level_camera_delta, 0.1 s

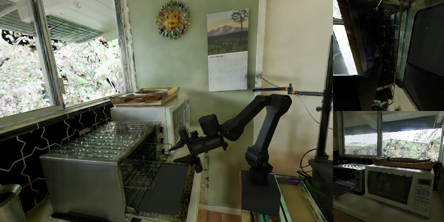R 6 329 623, -93 34 13, 34 94 -7, 45. Camera 499, -2 22 97, 100 7 0

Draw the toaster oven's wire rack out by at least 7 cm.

R505492500500499500505
